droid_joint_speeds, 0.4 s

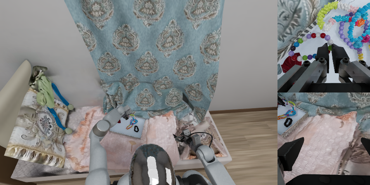R joints -105 43 56 128 47 -34 -8, 413 -315 275, 77 25 -58, 30 -95 -2, 98. L joints -15 -81 96 -34 -71 23 30, 703 106 64, 28 -22 -93, -85 -51 -13, 9. Camera -69 42 1345, 66 -4 -75, -7 -100 0

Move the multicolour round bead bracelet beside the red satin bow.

[0.00, 0.00, 0.00, 0.00, 0.00, 0.00, 0.00, 0.00, 0.09, -0.07, 0.01, 0.17, 0.01, -0.05, 0.04, 0.98]
